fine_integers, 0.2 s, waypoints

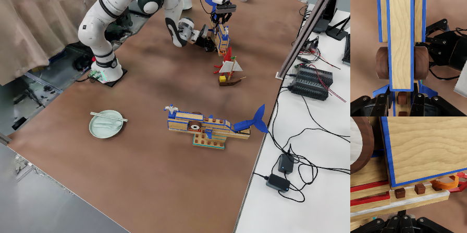R 533 4 47, 89 24 -39, 25 -97 0, 0. L 490 83 175, 1 0 -100, -83 -56 -1, 32. Camera 838 -1160 901, -28 50 -82, 88 48 -1
53298,384,4688,-24876,-3186,-16417,23,49022,8297,17486,-27683,14713,-195,3238

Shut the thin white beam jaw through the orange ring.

53377,655,4888,-25172,-3172,-16143,35,48991,8308,17453,-27660,14713,-199,0
